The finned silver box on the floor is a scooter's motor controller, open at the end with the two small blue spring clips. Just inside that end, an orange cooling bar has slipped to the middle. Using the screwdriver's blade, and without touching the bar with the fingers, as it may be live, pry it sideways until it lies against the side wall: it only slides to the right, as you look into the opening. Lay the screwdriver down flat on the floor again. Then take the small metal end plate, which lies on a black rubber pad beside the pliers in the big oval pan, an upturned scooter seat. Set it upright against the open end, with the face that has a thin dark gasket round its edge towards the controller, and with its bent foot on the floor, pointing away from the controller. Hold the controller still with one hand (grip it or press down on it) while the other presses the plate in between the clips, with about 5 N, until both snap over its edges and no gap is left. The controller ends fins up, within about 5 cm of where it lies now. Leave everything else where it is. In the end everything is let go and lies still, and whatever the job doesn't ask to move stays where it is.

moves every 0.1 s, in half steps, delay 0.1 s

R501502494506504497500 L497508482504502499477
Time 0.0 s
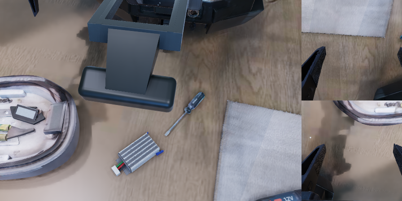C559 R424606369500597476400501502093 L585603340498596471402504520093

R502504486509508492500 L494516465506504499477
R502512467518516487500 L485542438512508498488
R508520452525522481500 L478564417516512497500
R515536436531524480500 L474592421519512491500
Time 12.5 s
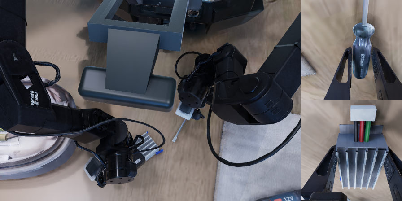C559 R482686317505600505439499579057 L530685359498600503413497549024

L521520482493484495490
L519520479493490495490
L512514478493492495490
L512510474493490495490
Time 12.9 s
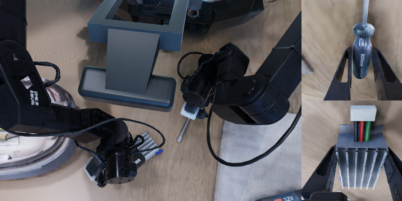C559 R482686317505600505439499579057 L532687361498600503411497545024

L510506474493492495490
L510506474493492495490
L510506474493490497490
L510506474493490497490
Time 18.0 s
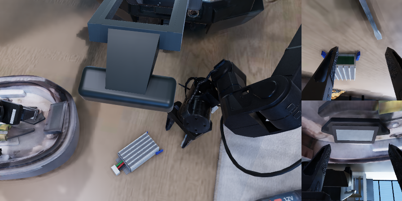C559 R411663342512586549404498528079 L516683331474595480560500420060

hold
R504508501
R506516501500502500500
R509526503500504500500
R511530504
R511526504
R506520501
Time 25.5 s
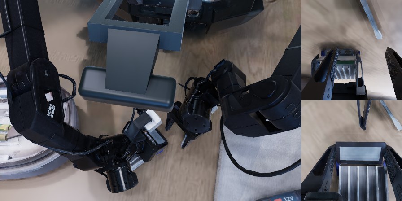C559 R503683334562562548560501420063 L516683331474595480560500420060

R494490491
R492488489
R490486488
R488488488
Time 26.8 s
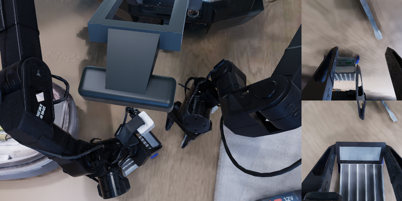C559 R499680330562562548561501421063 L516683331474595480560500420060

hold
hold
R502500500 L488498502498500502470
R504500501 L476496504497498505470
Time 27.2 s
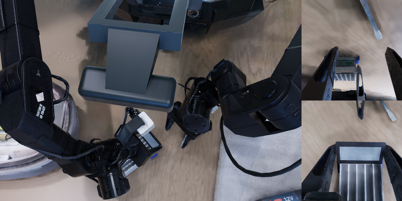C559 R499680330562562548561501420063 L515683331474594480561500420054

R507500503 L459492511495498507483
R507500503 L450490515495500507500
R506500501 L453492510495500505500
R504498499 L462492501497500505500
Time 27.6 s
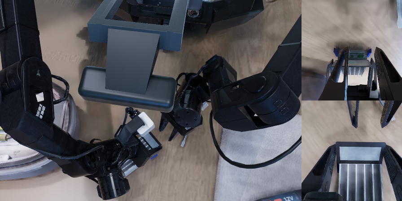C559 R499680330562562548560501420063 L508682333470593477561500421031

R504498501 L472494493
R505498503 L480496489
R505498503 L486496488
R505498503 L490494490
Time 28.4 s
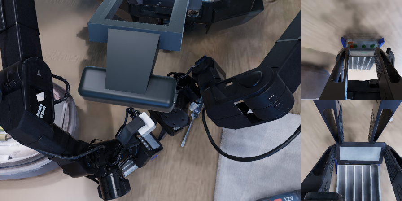C559 R500680329563562547560500420063 L501681331469592476561500421031

L497496492
L497496492
L497496492
L497496492
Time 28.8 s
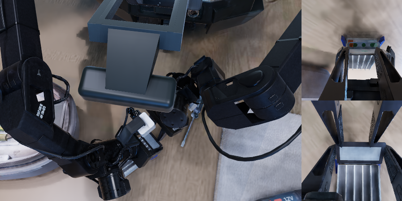C559 R500680329562562548561500420063 L501680331469592477561500421031

L497496492
L497496492
L497496494
L497496494
L497496496
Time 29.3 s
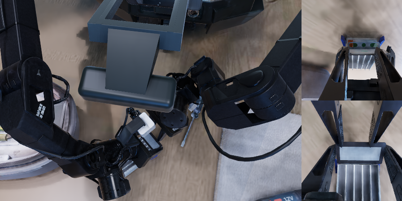C559 R499680329562562547560500420063 L500680331469592477561500421031

L499498496
hold
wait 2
L504498501
L511498506
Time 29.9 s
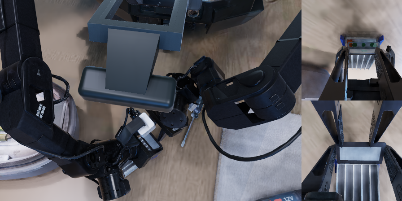C559 R500680329563562547560500420063 L501680331470592476561500421030

R503502506 L514504510
R503500508 L517510513
R504500510 L512514512
R503498508 L510516510
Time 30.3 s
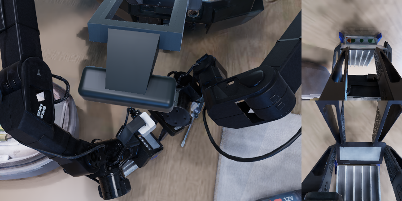C559 R500680330562562547560500420063 L501679330468591474562500422030

R503496504 L505516507
R502494502 L501514506
R502492502 L498510502
R505492503 L498508500
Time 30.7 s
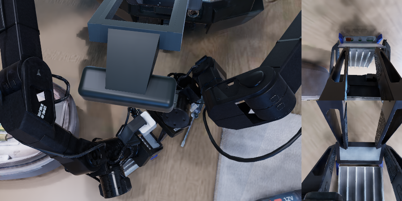C559 R500681330561564547560500420063 L501680330468592475562500421030

R507490503 L496508501
R507490503 L496508501
R509488503 L496506499
R509488505 L495506497
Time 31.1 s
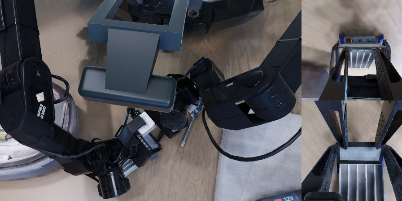C559 R499682330561564546560500420063 L500680330469592476561500421030

R509490505 L497506496
R511490506 L499506496
R504498501 L502506498
L502506502
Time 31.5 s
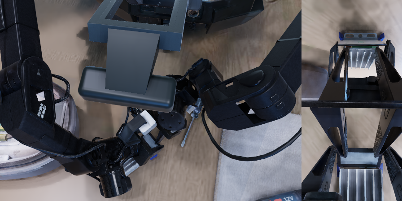C559 R500680331562562548561500421064 L499680329469592476561500421030

L500504502
R497502496 L500506502
R497502496 L500504502
R487516494497500507500 L506504509
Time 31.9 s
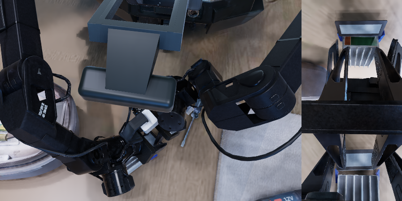C559 R503678331564559549561499421062 L498680328468591475562500421030

R483518493497500507500 L506504509
R485514494 L505504507
R492508499 L505504505
R496504499 L503502506
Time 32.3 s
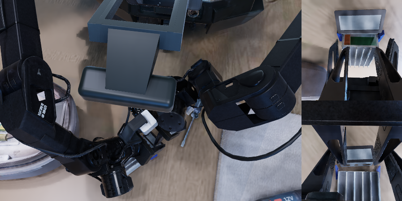C559 R501679331563561548561500421062 L499680328468591475562500422030

L501502504
hold
hold
hold
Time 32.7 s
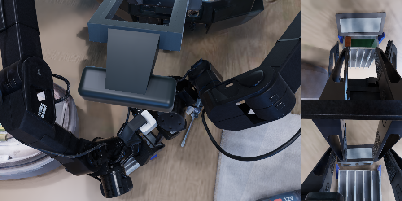C559 R501679331563561548561500421062 L499681329469592476562500421030

hold
R493494493498500502526 L502500502498498500540
R484488489495500507526 L505500505498498500540
R470474477494504515514 L510502510500496500531
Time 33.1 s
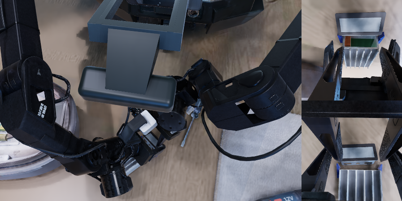C559 R500680331561563548561501421079 L499681329468591475562500422054

R461460460491508520500 L514504512500494500513
R456456457500526533500 L518506509498494500500
R458458458507542543500 L518508511
R462464466514554546500 L514512510498498502500
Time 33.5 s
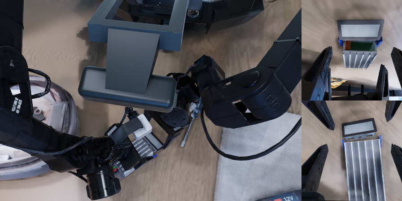C559 R491675324552576540548513413087 L501681331469591473564499423076

R466468467519564550500 L507514507
R474476476524570545500 L505514507
R482482481525576538500 L503514506
R485490486528580534500 L502512500498498502500
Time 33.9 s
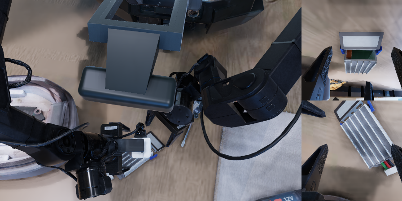C559 R483670318539587531492536407087 L503684333468591473564500423076

R490492488528584532500 L501512496496498503500
R487494486528586532500 L499512496496498503500
R490494488527584530500 L497510494497498505500
R492498489529584527500 L497508494
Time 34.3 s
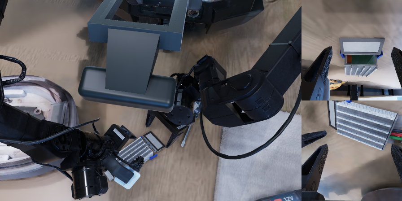C559 R480670316534590527430543443087 L503686333467590472565500424076

R494500491529586527500 L499510492494498503500
R494504491531586527500 L497510494
R497508494530588523500 L497510496496500503500
R497512496530588523500 L497506494
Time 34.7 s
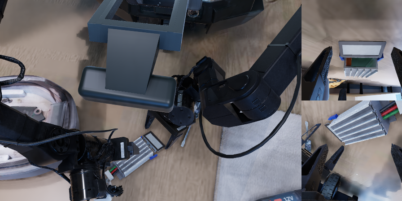C559 R478670314532591525405530510087 L502688333465589470565500424076

R498514500530586523500 L499506494
R502522502525572518500 L499506494
R504530499521562515500 L499506496
R505546503516542509500 L497506496
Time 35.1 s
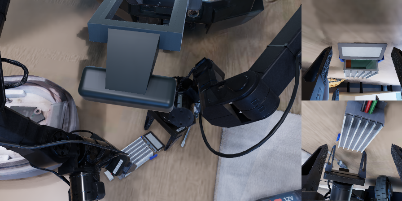C559 R478674314532591525426507567087 L502689332465588469565499424076

R507554505509522505500 L497506496
R507550507505512503500 L497506496
R510540509502506502500 L499508496
R509524503 L502508498
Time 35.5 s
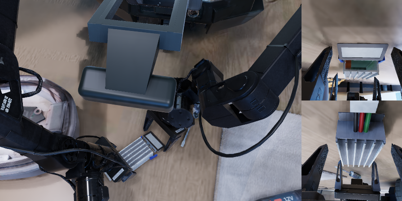C559 R479683315531591526437499578087 L501689332464588468565499424076

R506514501 L502508500
R504504499 L504508501
R504500497 L504508501
R504500497 L505508503
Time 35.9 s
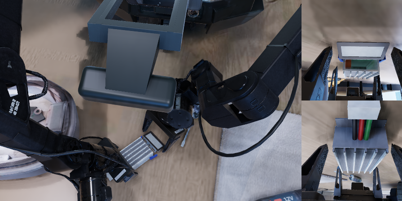C559 R480686315531591526438499578087 L501689331464588468566499424076

L507508503
L507508503
L507508503
L507508503
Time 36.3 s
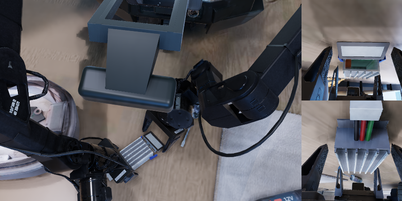C559 R480686315531591525438499579087 L501689331464588468566499424076

L507508503
L507508503
L507508503
L507508503
L505508503
L505508503
R500500500500500500460 L507510503
R498502502500500500460 L509512505
R498502502500500500460 L511514506
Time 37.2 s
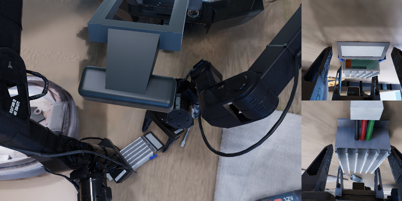C559 R480686315532591525438500579065 L500689331464588468566499425076

R498502500500500500460 L512514508
R498502500500500500460 L512514508
R498502500500500500460 L512514508
L511514506
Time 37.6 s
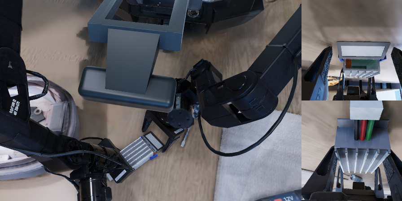C559 R480686315532591525438500579057 L500689331463587467566499425076

L511514506
L512514508
L512514508
L512514508
L512514508
L512514508
L511514506
L512514508
L512514508
L511514506
L511512506504502497478
L509510505504502497478
L508508509504502497488
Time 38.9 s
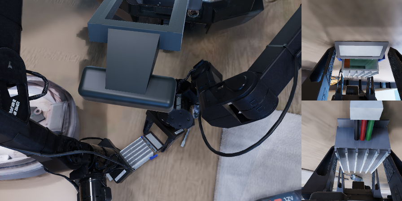C559 R480686315532591525438500579057 L500689330464587466566499425065

L504504510504502497492
L504504510504502497492
L504504510504502497492
L504504510
L504504510
L504504510
L504504510
L504504510
L504504510
L503504508
L504504510
L504504510
L504504510
L503504508
L503500508
L503496508
L501486504505502495490
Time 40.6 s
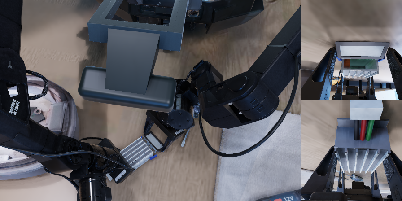C559 R480686315532591525438500579057 L501689330464587467566499425063

L498478502509502492490
L496474499516502485490
L492472491519502479490
L487468484518504477490
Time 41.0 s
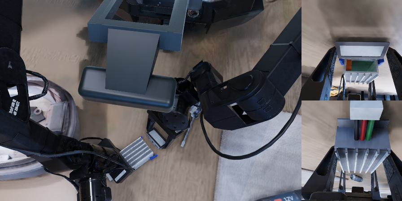C559 R480686315532591525438500579057 L503688333473594477564499423063

L484468480519502479490
L484470480521500478490
L486470480520502476490
L484472480515502481490
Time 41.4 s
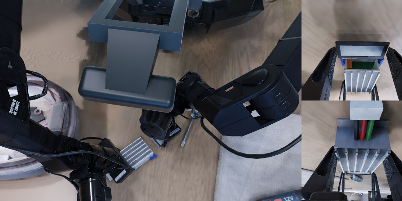C559 R480686315532591525439500579057 L503685333492600494562500421063

L484476480510500488490
L487484486
L490490488
L492490491
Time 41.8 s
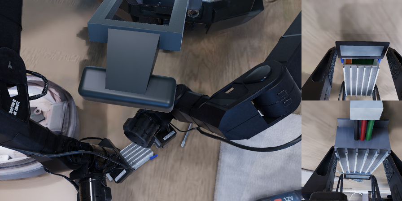C559 R480686315532591525439500579057 L502682331501600501561501420063

L493490493
L493490493
L493490493
L493492493
L495496497
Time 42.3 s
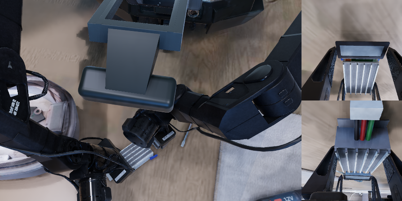C559 R480686315532591525439500579057 L501682331500600501561501421063

hold
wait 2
L497496494498500500508
L494494491
L490490488
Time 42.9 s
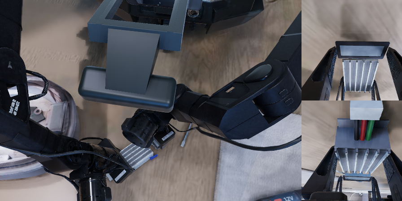C559 R480686315532591525439500579057 L501681330500600500561500421064

L488490488
L488492488
L488496492
L490498491
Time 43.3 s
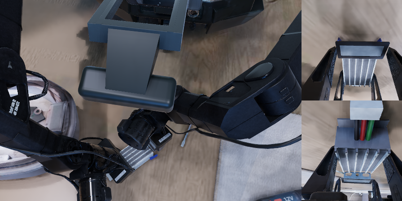C559 R480686315532591525439500579057 L499679328500600500561500421064

L491500493
L486498492
L486498488
L483498487
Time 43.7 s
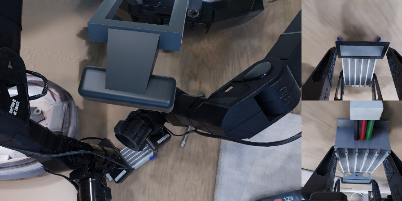C559 R480686315532591525439500579057 L499679328502600501560499420064

L479498485
L477500484
R503500504 L477500482499496506500
R505500505 L477498484499496506500
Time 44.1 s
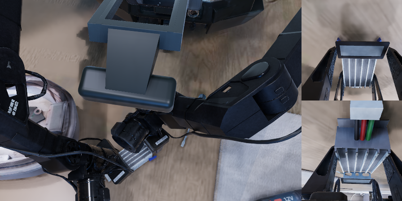C559 R479686314532591525439500580057 L498679327504600501559499420064

R507500507 L477498484497496507500
R507500507 L479498485497496507500
R509500507 L479498485497496507500
R510500509 L479498485497494507500
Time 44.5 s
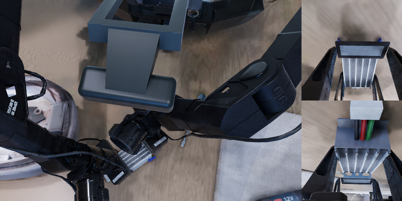C559 R479686314532592525440500580057 L497680327504600502559499419064

R510500509 L479498485495494507500
R509500507 L481496485495494509500
R509500507 L482496487495494509500
R510500509 L482496487497494509500
